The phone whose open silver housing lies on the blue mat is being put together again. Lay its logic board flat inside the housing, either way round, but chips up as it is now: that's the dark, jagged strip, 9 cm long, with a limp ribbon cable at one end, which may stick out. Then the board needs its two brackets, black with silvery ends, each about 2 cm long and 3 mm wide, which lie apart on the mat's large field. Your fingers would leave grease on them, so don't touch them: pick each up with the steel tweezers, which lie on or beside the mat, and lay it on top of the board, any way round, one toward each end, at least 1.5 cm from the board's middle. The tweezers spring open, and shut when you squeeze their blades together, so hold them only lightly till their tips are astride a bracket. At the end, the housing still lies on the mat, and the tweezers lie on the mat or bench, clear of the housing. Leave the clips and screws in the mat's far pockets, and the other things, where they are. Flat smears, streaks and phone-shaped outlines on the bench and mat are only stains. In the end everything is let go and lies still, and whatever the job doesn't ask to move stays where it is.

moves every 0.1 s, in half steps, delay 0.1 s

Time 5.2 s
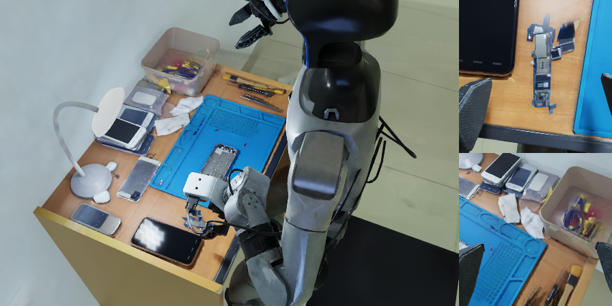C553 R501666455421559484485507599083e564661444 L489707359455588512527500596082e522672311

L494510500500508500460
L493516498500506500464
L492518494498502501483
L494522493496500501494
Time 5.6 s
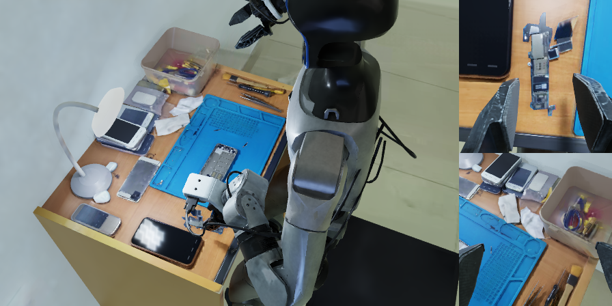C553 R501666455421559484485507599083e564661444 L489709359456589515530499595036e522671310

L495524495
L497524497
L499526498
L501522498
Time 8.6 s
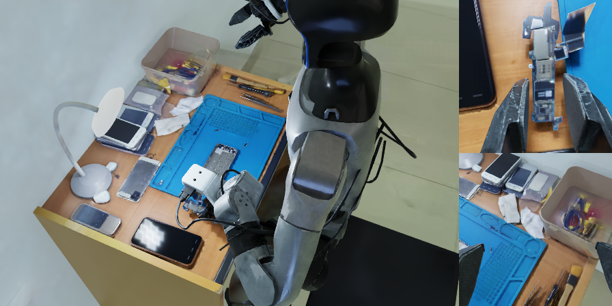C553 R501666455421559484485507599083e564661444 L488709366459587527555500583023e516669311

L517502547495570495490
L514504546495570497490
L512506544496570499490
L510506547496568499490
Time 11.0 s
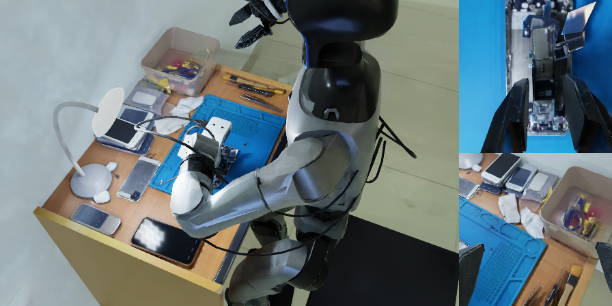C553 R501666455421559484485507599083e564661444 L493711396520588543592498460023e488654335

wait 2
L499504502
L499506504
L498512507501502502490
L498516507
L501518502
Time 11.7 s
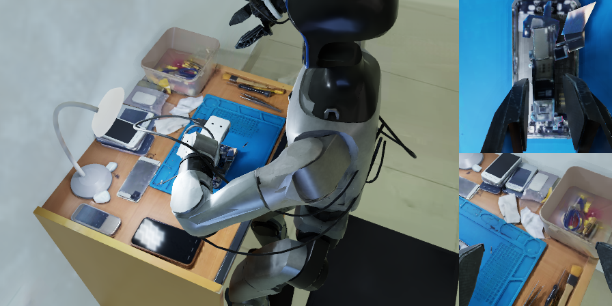C553 R501666455421559484485507599083e564661444 L492711397519588544592500460023e488654335

L503518497
L505512497
L506508498
L505506497
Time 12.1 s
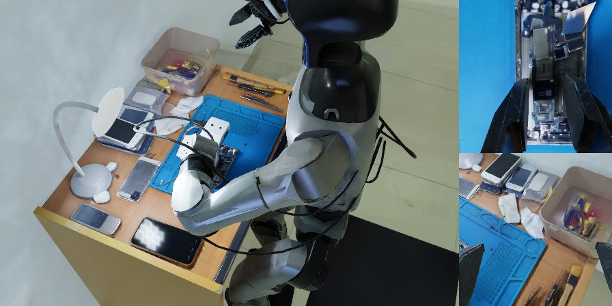C553 R501666455421559484485507599083e564661444 L492713397519588544592501460023e488655336

L505506497
L505506497
L503506497
L504502499
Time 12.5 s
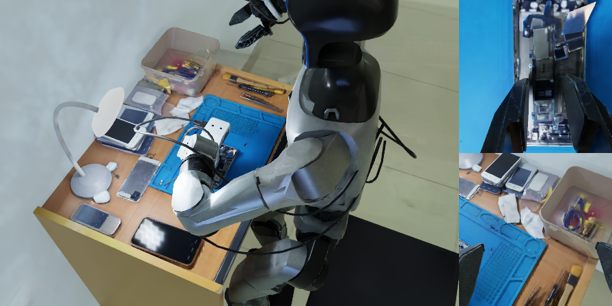C553 R501666455421559484485507599083e564661444 L492714397519588543591500460023e488655336

L502502499
hold
L502502499500500500514
L502502499500500500505
hold
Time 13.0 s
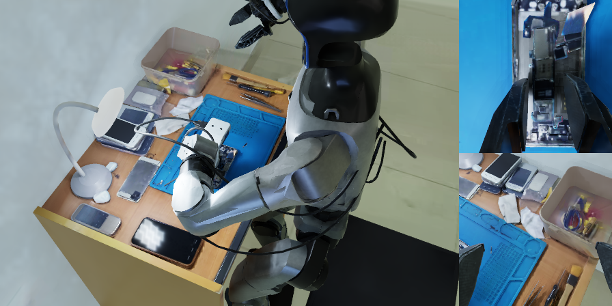C553 R501666455421559484485507599083e564661444 L492714397519588543591500459028e488655336

hold
hold
hold
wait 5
R500500500500500500460 L500484500
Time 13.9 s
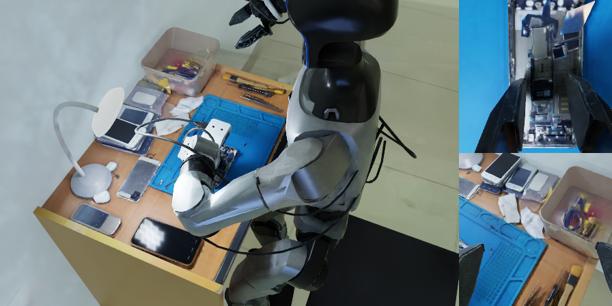C553 R501666455421559484485507599083e564661444 L492714397519588543591500459028e488655336

R500500500500500500460 L500468500
R500500500500500500460 L497448495505498497500
R500500500500500500474 L495438489511498493500
R500500500500500500487 L490430470529500484500
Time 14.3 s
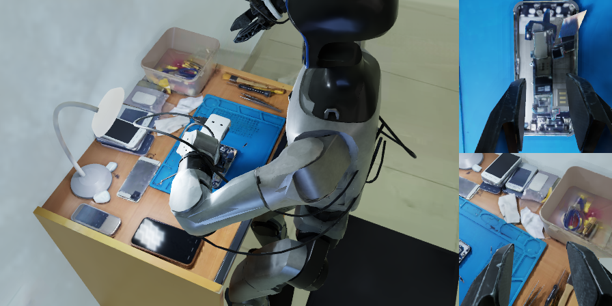C553 R501666455421559484485507599033e564661444 L492709396519588544591501460028e488652333

L487424458544504478500
Re511490503 L482424447558506476500
Re511490503 L479424446562508477500
L474442451545506484500
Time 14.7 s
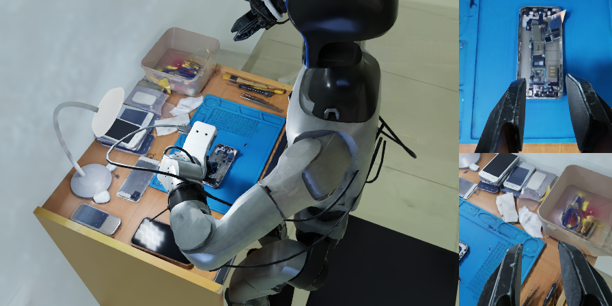C553 R501666456421560485486507599025e564661444 L489698386529572563592498460028e492648318

L473454462531504492500
L482470480516500498500
L489486489508498498500
L495492497
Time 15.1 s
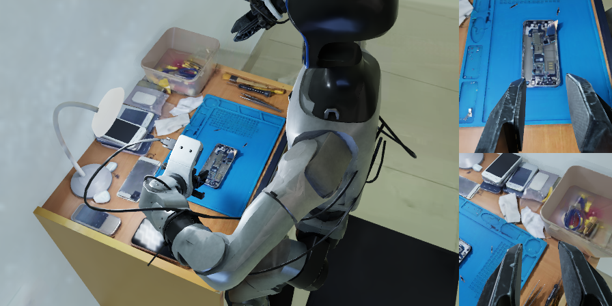C553 R501666455421559484485507599025e565660444 L485692380534560573591500458028e496648311

L495494497
L496494499
L496496499
L496498499
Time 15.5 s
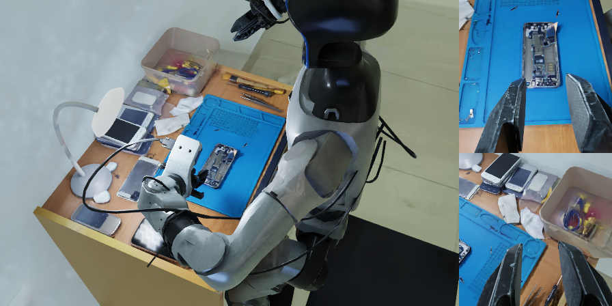C553 R501666455421559484485507599025e565660444 L485691380534559573591500458028e496647311

hold
hold
hold
hold
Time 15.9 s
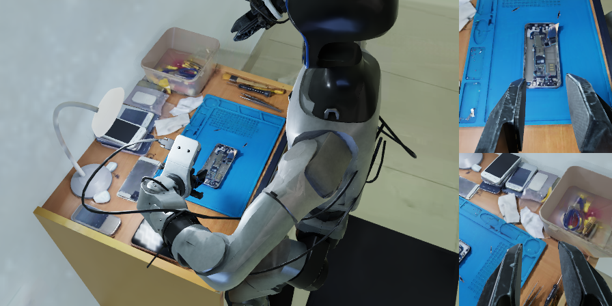C553 R501666455421559484485507599025e565660444 L485691380534558574591499459028e496648311

R500502500e500500500
R499508502504500499500e504500499
R495518503509498495500e506500498
R492530502512496493500e510498497
R490538503516494491500e512498497
R488546501519492493500e517498493
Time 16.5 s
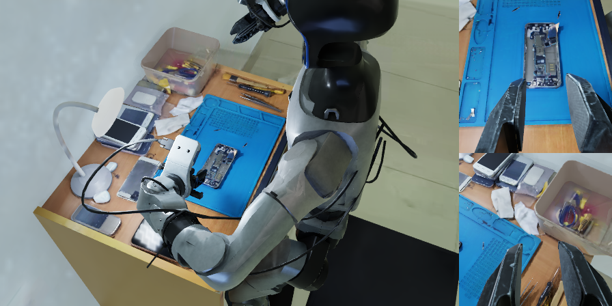C553 R501669456423562487485501599025e566660444 L484691380534558574591499459028e496648311

R485550500519490495500e519498493
R484554494520490499500e521496492
R482556488519490501500e523496492
R481556482518490506500e524494489
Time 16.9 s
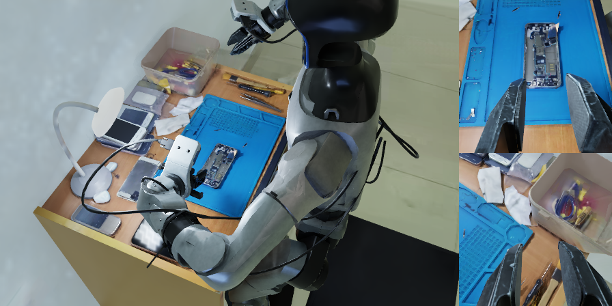C553 R499679457426567492481490598025e570659443 L484691380534558574591499459028e496648311

R483556474513492509500e524494489
R485554469509494512500e526492489
R490552461504498515500e527492486
R497548459501504518500e527490486
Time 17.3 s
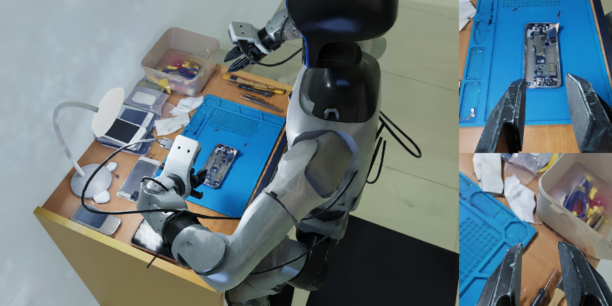C553 R497689453424565495478481596025e575658441 L484691380534558574591499459028e496648311

R505542457495510520500e529488486
R512536460489516522500e529488484
R521530463487522522500e527488485
R532526471485530521500e527486485
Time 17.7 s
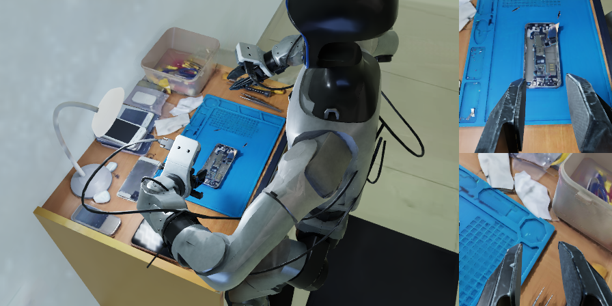C553 R499697447418557500487481597025e580655439 L484691380534558574591499459028e496648311

R540524473482534517500e527486485
R547522481481538513500e525486485
R555520488482540511500e523486486
R561518494483542507500e521484486
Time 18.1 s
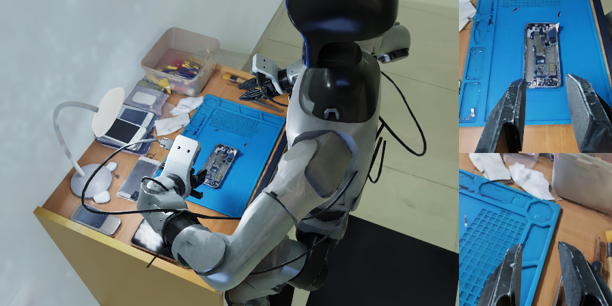C553 R507702445414549514509488599025e585653436 L484691380534558574591499459028e496648311

R563518496483540505500e519486487
R564516498484538502500e517486487
R560514499488536501500e515488488
R553512496489530499500e512490491
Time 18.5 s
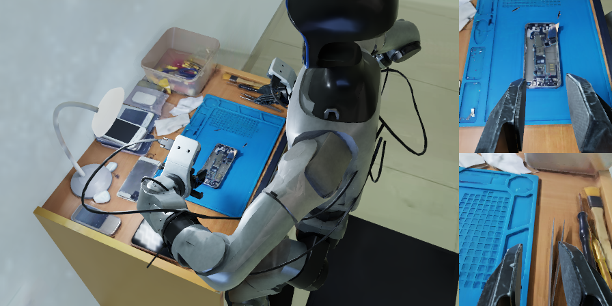C553 R518705445418549530533496594025e588650434 L484691380534558574591499459028e496648311

R542510495491522498500e508492492
R529508492493514498500e507494494
R516506491495508497500e505498495
R510506491
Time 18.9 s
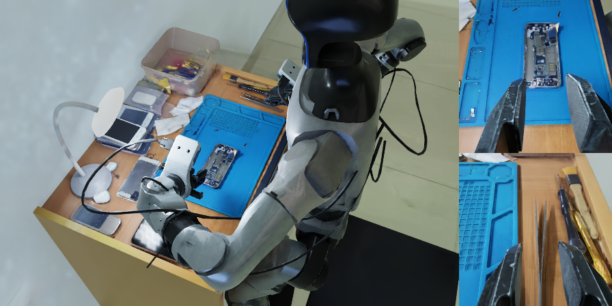C553 R523706446423550539544499590025e589649433 L484691380534558574591499459028e496648311

R508506490
R505504488
R505504488
R505504488
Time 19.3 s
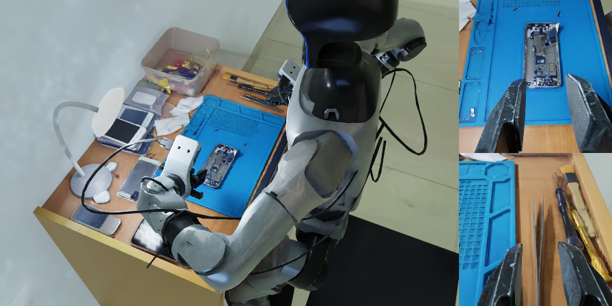C553 R524706446423550540545498589025e589649433 L484691380534558574591499459028e496648311

R504504491
R502502493
R501502496
hold
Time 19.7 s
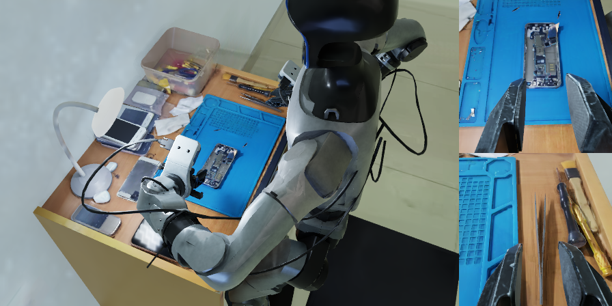C553 R524706445424551539546500589025e589649433 L484691380534558574591499459028e496648311

hold
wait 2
R500506500501500502491
R501512502501500502491
R503522505500500500495
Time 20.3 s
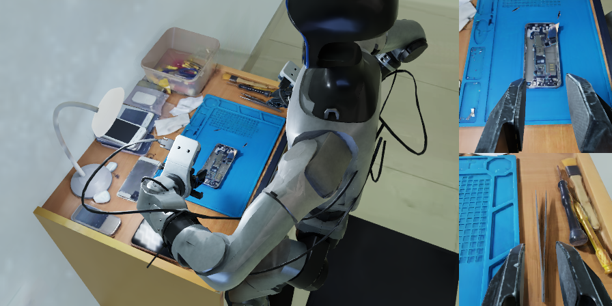C553 R525707445424552540546500589019e589649432 L484691380534558574591499459028e496648311

R503526505
R503530505500502500500
R503532505
R503526503
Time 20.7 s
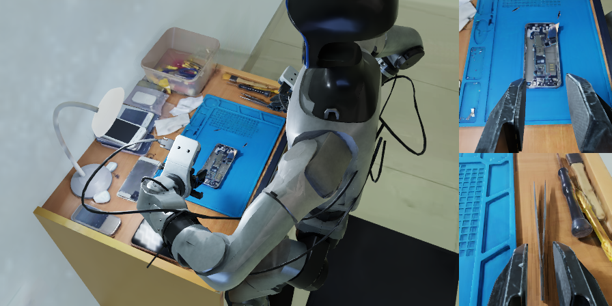C553 R525712445424552540547501588017e589652431 L484691380534558574591499459028e496648311

R503518503
R501508502
hold
hold
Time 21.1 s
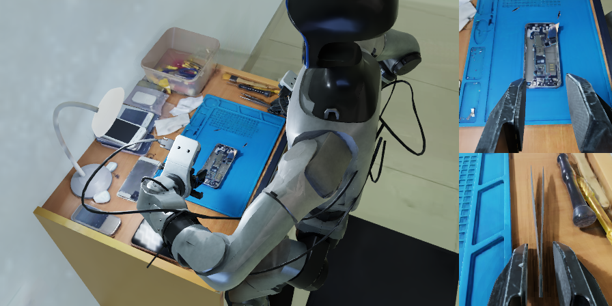C553 R526715446425552540548501588017e588655429 L484691380534558574591499459028e496648311

hold
R498500501502500501483
R498500501502500501483
R500500500502500501495
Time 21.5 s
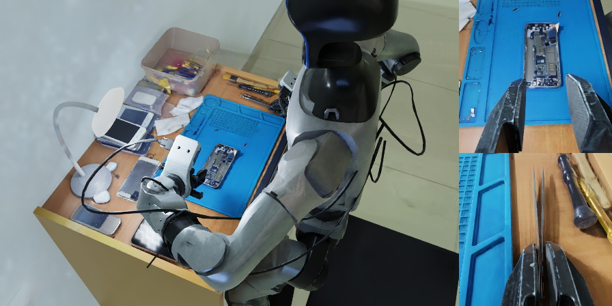C553 R525715446425552540548501588005e588655429 L484691380534558574591499459028e496648311

hold
hold
hold
hold
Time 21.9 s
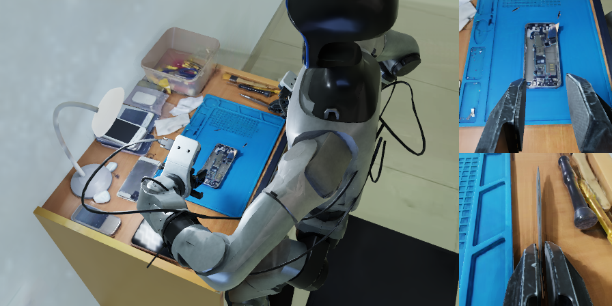C553 R525715446424551541547500588004e588655429 L484691380534558574591499459028e496648311

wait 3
R500500500500500500514
hold
hold
R500500500500500500492
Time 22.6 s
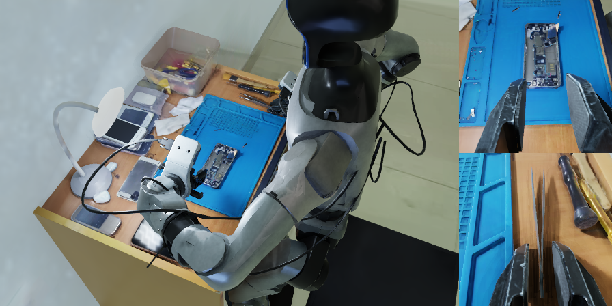C553 R525715445424551541547500588016e588655429 L484691380534558574591499459028e496648311

R500500500500500500491
hold
hold
hold
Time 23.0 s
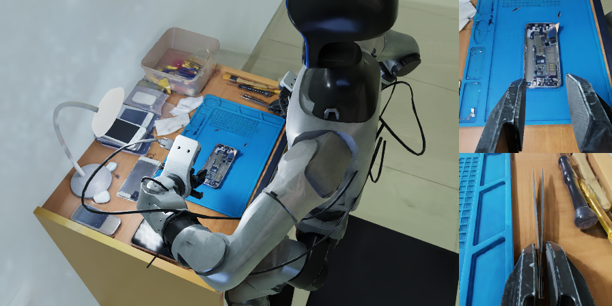C553 R525715445424551541547500588006e588655429 L484691380534558574591499459028e496648311

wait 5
R500492500
R501482502
R495474491499488496500
R492472486498476492500
R485474473496460486500
R480478462495448483500
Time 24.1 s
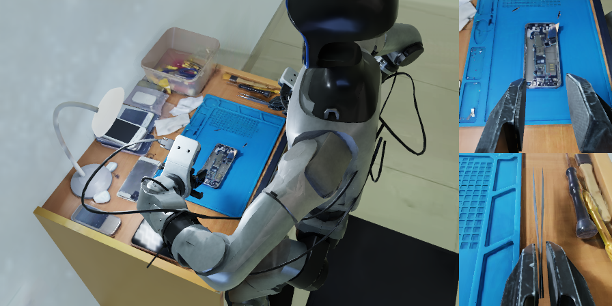C553 R525711444422554533537498593006e588650434 L484691380534558574591499459028e496648311

R474480457494442479500
R472484456494442479500
R466486457494442479500
R458486459495442481500
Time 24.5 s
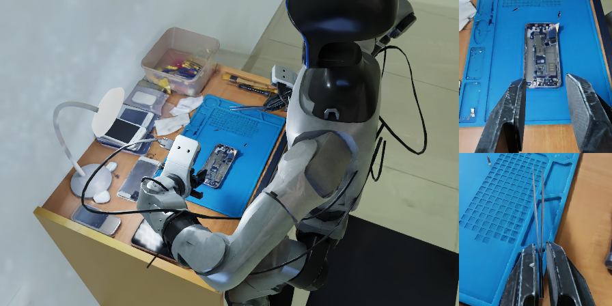C553 R521708437423564503502496600006e582641444 L484691380534558574591499459028e496648311

R467494468495454483500
R477498475496468486500
R486500487498486492500
R494500493499494496500
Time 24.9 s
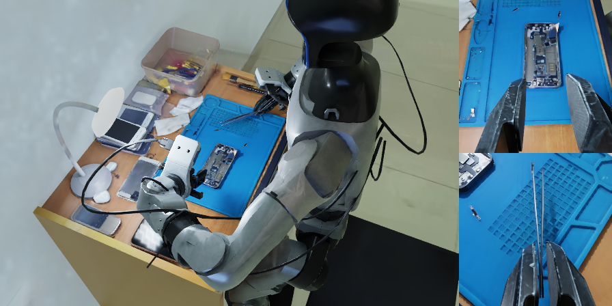C553 R515707432431571483475499597006e575638449 L484691380534558574591499459028e496648311

hold
R496496499
R494494500
R494494500
R494496502
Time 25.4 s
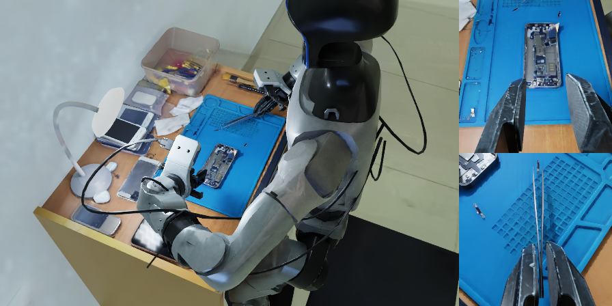C553 R515707432433572482474500596006e574638450 L484691380534558574591499459028e496648311

R495498503
R497498503
hold
hold
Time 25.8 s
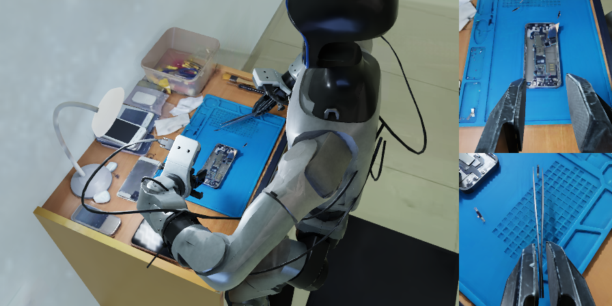C553 R515706432432571481473500596006e574638450 L484691380534558574591499459028e496648311

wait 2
R493504498
R486506495
R488508495
R499512496
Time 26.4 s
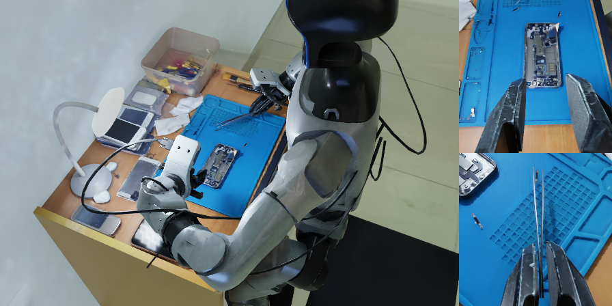C553 R513707431432571481473500596006e573639450 L484691380534558574591499459028e496648311

R501512498
R501510498
R501506498
R502504499
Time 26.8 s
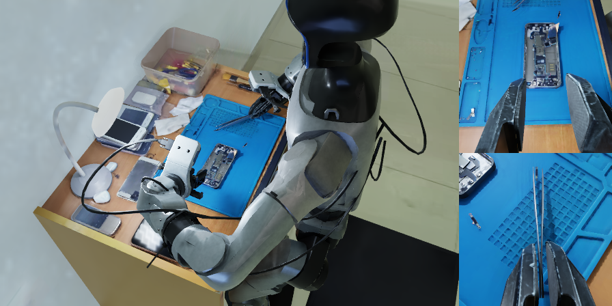C553 R513708431433571482474501597006e573640450 L484691380534558574591499459028e496648311

hold
hold
hold
hold
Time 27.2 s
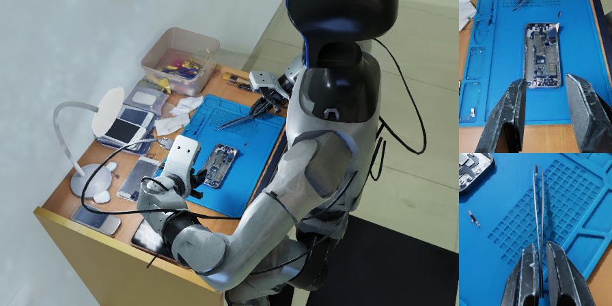C553 R513709431433572482474500597006e573641450 L484691380534558574591499459028e496648311

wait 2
R495504497
R491508496
R495512497
R502514499
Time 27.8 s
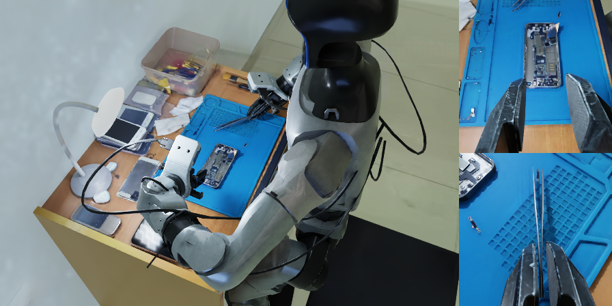C553 R511709431432571481474500597006e573642449 L484691380534558574591499459028e496648311

R504510501
R502504499
hold
hold
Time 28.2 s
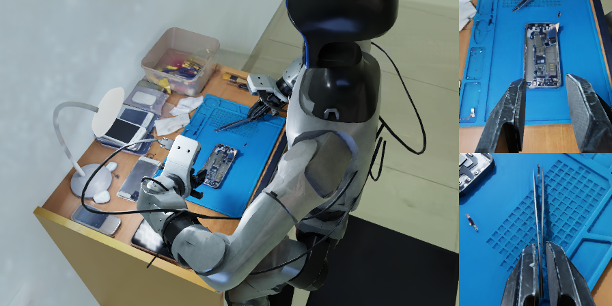C553 R512710431432571481474500597006e573643449 L484691380534558574591499459028e496648311

hold
R500500500500500500494
R500500500500500500494
hold
hold
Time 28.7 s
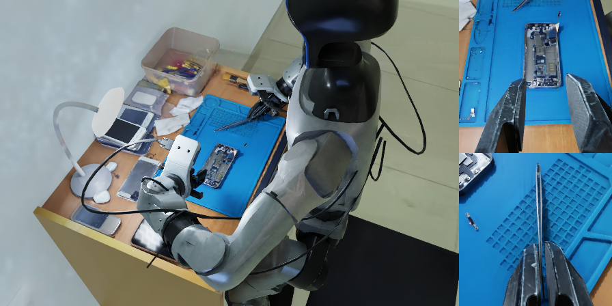C553 R512711431433571482474500597004e573643449 L484691380534558574591499459028e496648311

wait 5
R500492500
R500484500
R496478493498490501497
R493478488497480503497
R487484474493462506497
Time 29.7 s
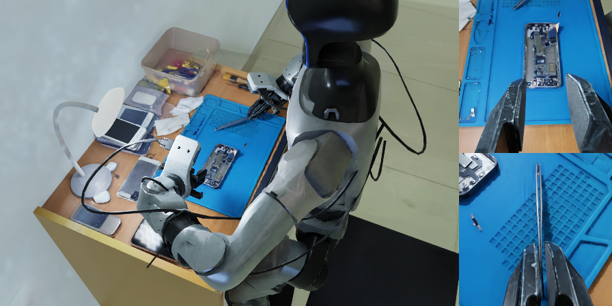C553 R512708430433572479470500595004e572642450 L484691380534558574591499459028e496648311

R479488466492450510497
R477498467494444510497
R480506462494442508497
R475510461493442506497
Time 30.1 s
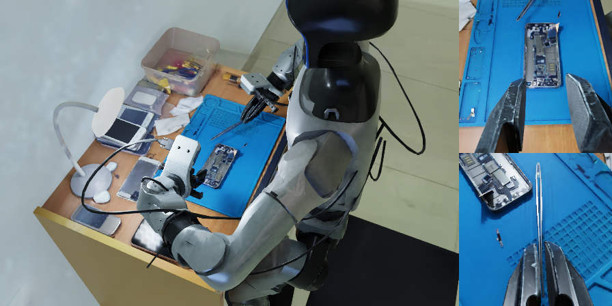C553 R507706424439566456443502582004e568644451 L484691380534558574591499459028e496648311

R475514459493442506497
R474516457495444505497
R472518456495444505497
R479520466497456503497
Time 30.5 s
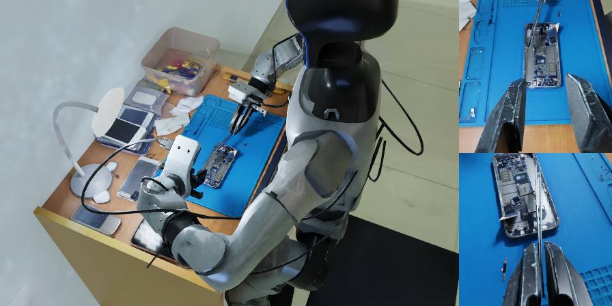C553 R501708415455560434418501557004e560653450 L484691380534558574591499459028e496648311

R483518476497468503497
R495512495501484502497
R496504501501494502497
R497498505
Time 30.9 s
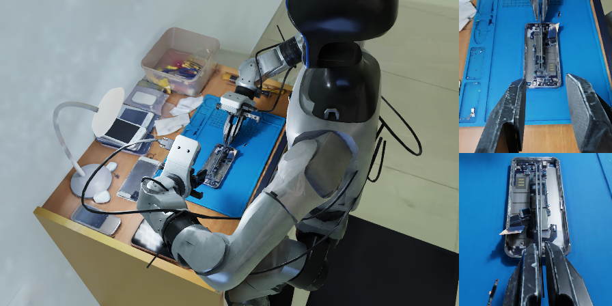C553 R498711410467559426409501541004e552658448 L484691380534558574591499459028e496648311

R495494503
R495494503
R494494502
R494496502
R494496502
R496496501
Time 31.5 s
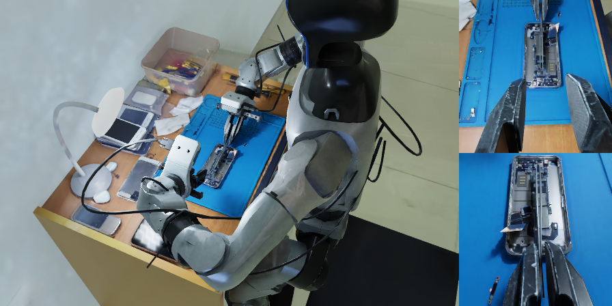C553 R498711411468559426408501540004e552658448 L484691380534558574591499459028e496648311

R497498503
hold
hold
hold
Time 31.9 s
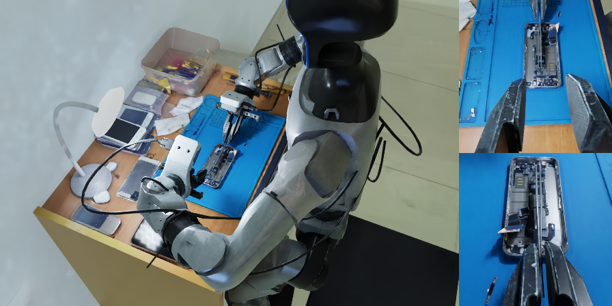C553 R498710411467558426409500541004e552658448 L484691380534558574591499459028e496648311

hold
R499506496
R500512492
R500514492
R503516495
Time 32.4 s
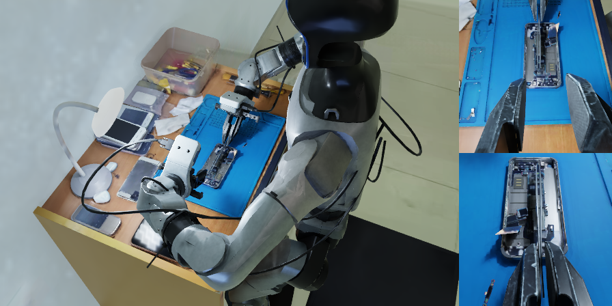C553 R498711410467558425409501541004e552659448 L484691380534558574591499459028e496648311

R501512498
R503508497
R503504497
R503504497
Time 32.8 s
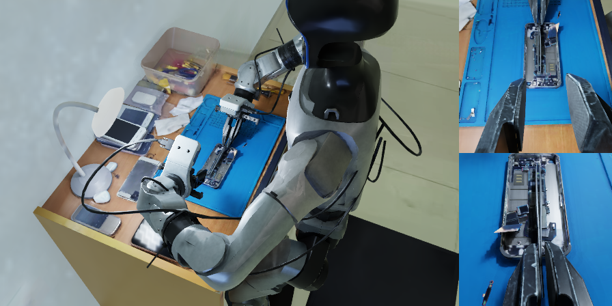C553 R498712410467558425409501541004e551660447 L484691380534558574591499459028e496648311

R503504497
R503504497
R501502498
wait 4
R502502499502500499514
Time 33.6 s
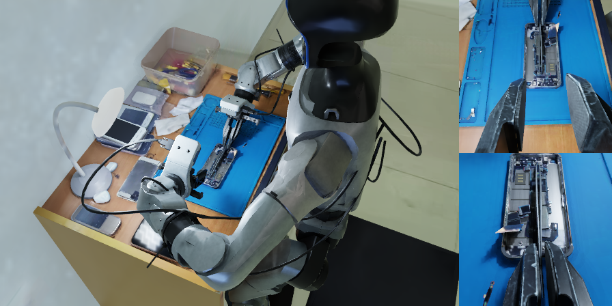C553 R498712410467558425408500540004e551660447 L484691380534558574591499459028e496648311

hold
hold
R501500502500500500492
R501500502500500500491
